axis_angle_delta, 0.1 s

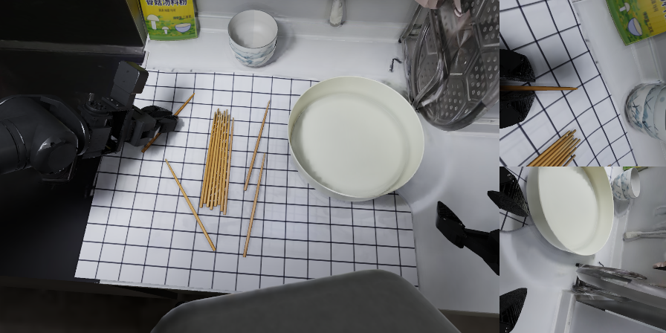R 379 -343 128, 79 21 -57, 27 -96 2, 92. L 566 244 13, 58 -35 -74, -52 -86 0, 13. Camera 147 28 771, 37 3 -93, 8 -100 0

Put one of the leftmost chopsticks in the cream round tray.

left position: 0.0 0.0 0.0; rotation: -0.84 -0.02 -0.54 0.1; gripper: 0.2
